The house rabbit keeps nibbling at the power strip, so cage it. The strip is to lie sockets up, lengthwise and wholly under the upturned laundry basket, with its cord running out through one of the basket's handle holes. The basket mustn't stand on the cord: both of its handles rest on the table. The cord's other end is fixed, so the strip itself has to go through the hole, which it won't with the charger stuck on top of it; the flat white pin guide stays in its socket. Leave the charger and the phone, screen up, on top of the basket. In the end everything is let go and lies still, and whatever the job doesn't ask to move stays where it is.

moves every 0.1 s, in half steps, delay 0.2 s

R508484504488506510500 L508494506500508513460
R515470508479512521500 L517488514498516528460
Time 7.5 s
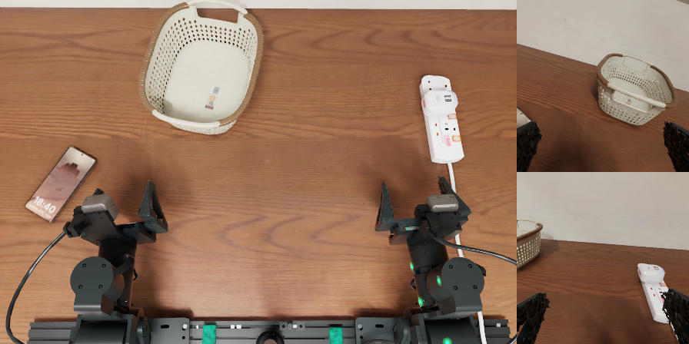C572 R569675306495510599599491506093 L446678303499513599596473504093

R519446513474518531500 L525484519497524539474
R524420518482524535500 L527474521500528546491
R529420525482528535500 L528458523507530548500
R530426530480530536500 L531446524511532549500
R534430535480534536500 L531448526513532548500
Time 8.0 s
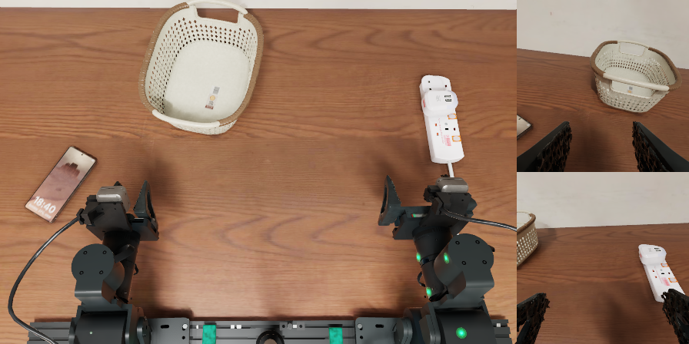C572 R570672308499531595600506499093 L449680307508520598599492494045

R536432541482536535500 L529450526515534548500
R535436546484538534500 L528452529516534550500
R536440549483538533500 L529452531517534549500
R538444555484540530500 L527454533519536548500
R538448559486542528500 L525456534521536548500
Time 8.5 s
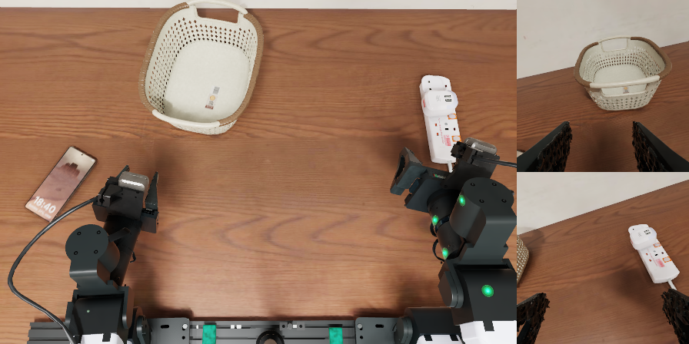C572 R576665316509555583594523475093 L454678312522522595594522473045

R539454563485544526500 L523460535521536548500
R541460565487546525500 L526462536523536547500
R542466568488548523500 L522464537525536547500
R542472568488548521500 L520466538526536544500
R544478572489550518500 L518470536528536544500
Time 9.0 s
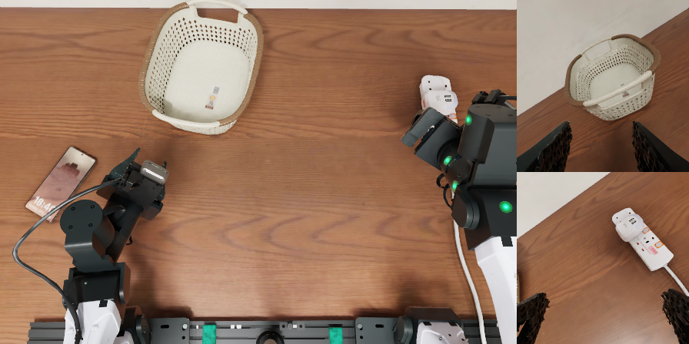C572 R580665327516572568582528451093 L457678318534523591579545459045

R546486574488550516500 L518474536530538543500
R548498573488552514500 L515476535532538542500
R548504573489552512500 L515482535532538542500
R549514570488552508500 L513486534534538542500
R549522570489554506500 L511488534536538541500
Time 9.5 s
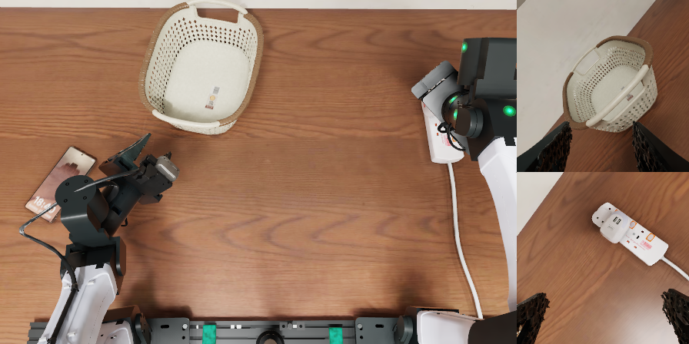C572 R587669341524586545560523424093 L459681325547524585554569451045

R553530567489554504500 L510494531537536539500
R551536564490554501500 L509498529537536539500
R542520548497540499500 L507492521529528526500
R540526542497540497500 L504492520531528526500
R542532539494540495500 L501496523534530527500
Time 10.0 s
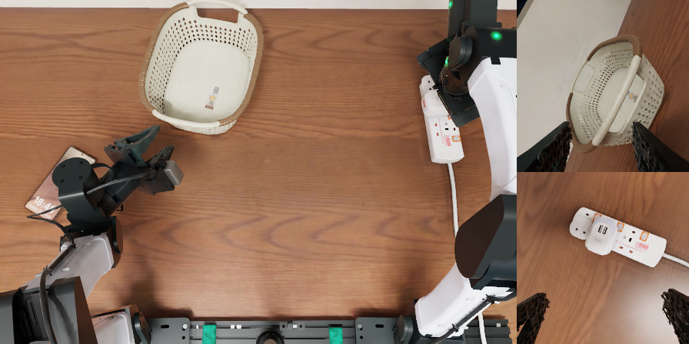C572 R593679350530592526539513409093 L459685329557522579530583454045

R539526536498534494500 L500496519528524523500
R538538528496534493500 L501498516530524522500
R537532524495532491500 L501498516532524521500
R539530530497532490500 L499504517527522521500
R532522521499524490500 L499496511521516514500
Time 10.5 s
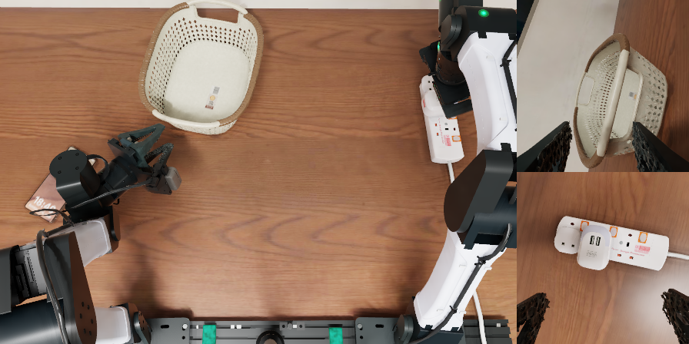C572 R597688355533594511520504402093 L459689332566520573512593464045

R531518518501522491500 L497492511523516514500
R528512516501520491500 L495492512523514512500
R528512516501518491500 L495496512520514510500
R527516512500516492500 L497494511518512509500
R524514511500514492500 L497492511517510507500
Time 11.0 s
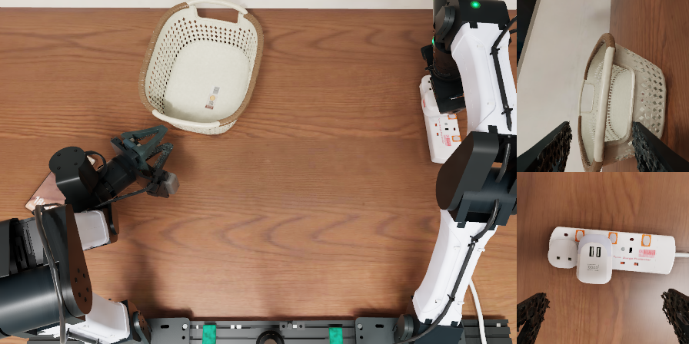C572 R599693357535593505511501401093 L459691332569518570504596471045

R525512513500514492500 L495492512517510507500
R525510513500514492500 L495494512514510506500
R525512513500514492500 L495494512514510506500
R524508511501512491500 L495490512514508506500
R522502510503510491500 L495488510512506505500
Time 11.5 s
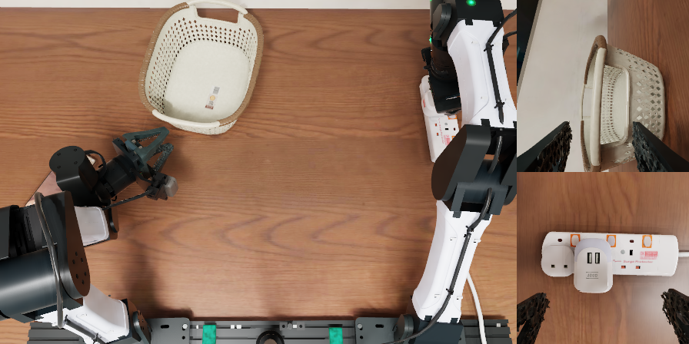C572 R600697358536593499506497400093 L460693333572517567499597477045

R519498509503508491500 L495486510509504503500
R519496509503506491500 L495484512509504501500
R519496507504506492500 L493484513507504502500
R517498507502506493500 L495486512507504502500
R514498506502504493500 L496490508
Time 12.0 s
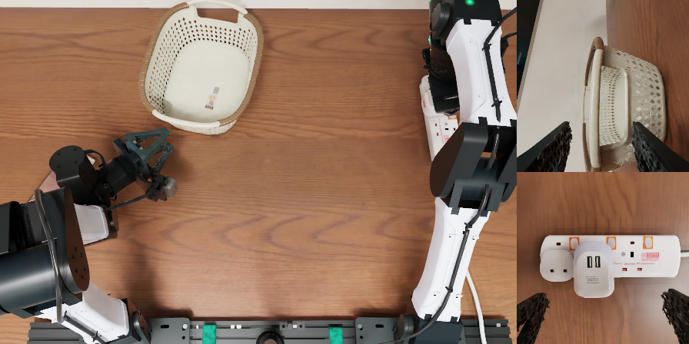C572 R601697358537593499503498400093 L459692333573516567497598479045

R511500503 L499496503
R506500500
hold
hold
hold
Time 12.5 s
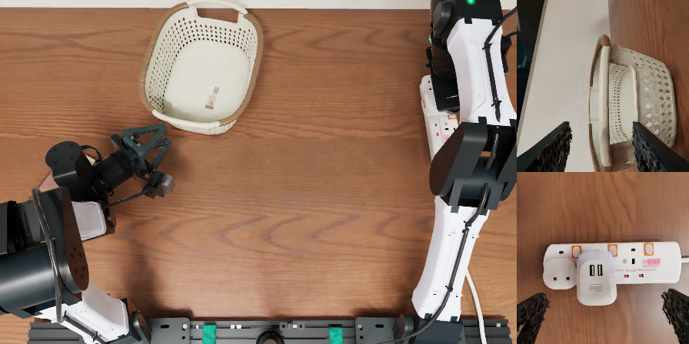C572 R603697358540592499502498400093 L459691334574515566496598482045

hold
hold
hold
hold
hold
hold
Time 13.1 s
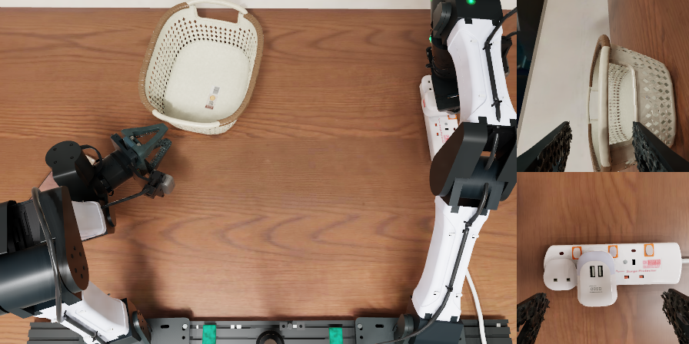C572 R603697358540592499502498400093 L459691334574516566496598481045

hold
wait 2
R505516509501502502486 L512502513
R512534517501504502486 L525504526
R511534515500504500494 L522502524
R507542517 L527502525
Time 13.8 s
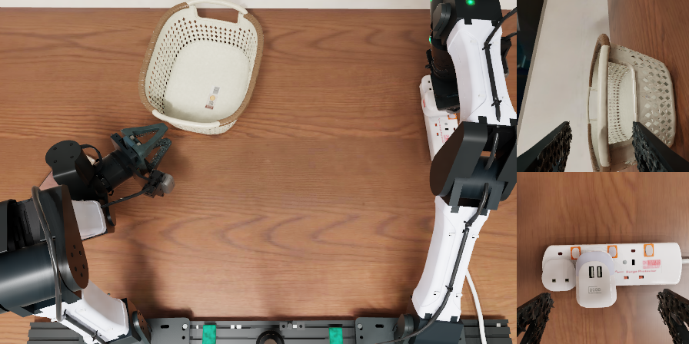C572 R604698359540592498501498400080 L459692335574516566496598481045

R503538518 L527500525
R504538513 L529502526
R503536501496502501500 L521500521
R501540496494502502500 L518500517
R501540496 L518500517
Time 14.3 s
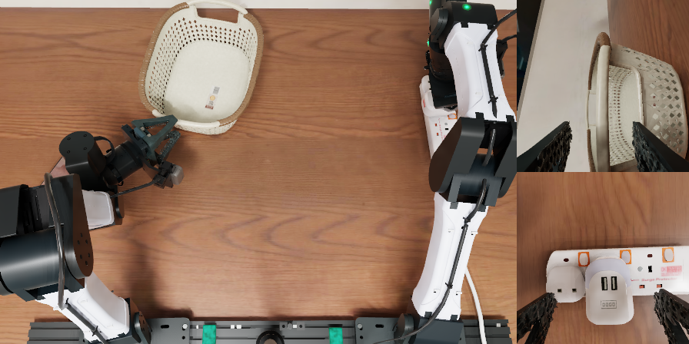C572 R605705362540592500500500400080 L463693340574516566496598481045

R501538496 L522500516
R498534494 L521500514
R499532496 L519500513
R499532496 L519500515
R499530496 L517498514
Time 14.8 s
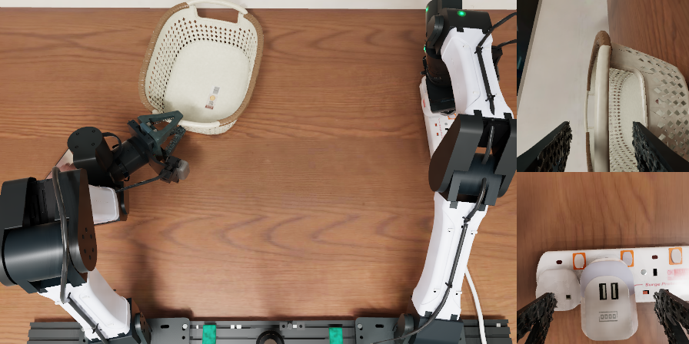C572 R605709361540592500500499400080 L466694342574516566496598481045

R499524496 L516498510
R499520496 L511496507
R499518496 L510498505
R499518496 L509496503
R499518496 L511498503
